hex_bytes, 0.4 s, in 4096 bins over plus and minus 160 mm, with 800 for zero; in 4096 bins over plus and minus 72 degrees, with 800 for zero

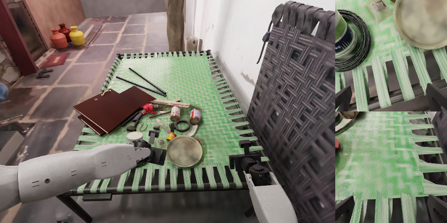R 355 713 454, 9 59 81, 99 -16 1, 89. L -71 678 433, 12 87 47, 97 0 -26, 89. Base. Camera 886, 0 68 74, 100 0 0

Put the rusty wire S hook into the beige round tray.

8008008008008008000278008008008008008000228E8850801
